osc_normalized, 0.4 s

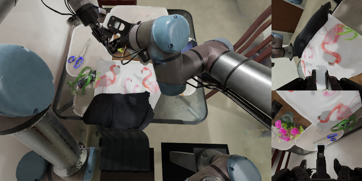R 462 95 343, 54 54 -64, -71 71 0, 64. L 501 145 260, -50 -50 -71, 50 50 -71, 20. Camera 74 5 760, 39 1 -92, 3 -100 0

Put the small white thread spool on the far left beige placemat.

[-0.136, -0.189, 0.250, 0.000, 0.000, 0.000, -0.47, 0.000, 0.000, 0.000, 0.000, 0.000, 0.000, 1.00]
